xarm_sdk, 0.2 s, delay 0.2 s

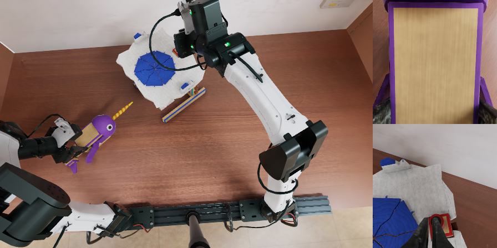R 523 21 292, 70 42 -58, 44 -89 -11, 3. L 265 393 104, 31 -47 -83, -83 -56 2, 63. Camera 72 31 786, 32 -2 -95, -7 -100 0
right.set_servo_cartesian([522.6, 20.5, 292.0, -169.5, -54.1, 18.0])
right.set_gripper_position(25)
left.set_servo_cartesian([265.3, 393.0, 103.8, 178.9, -34.2, -55.0])
left.set_gripper_position(554)

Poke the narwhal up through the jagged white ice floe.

right.set_servo_cartesian([534.3, 23.7, 285.1, -181.7, -51.2, 28.7])
right.set_gripper_position(21)
left.set_servo_cartesian([269.9, 391.3, 109.4, 179.7, -35.9, -55.0])
left.set_gripper_position(195)
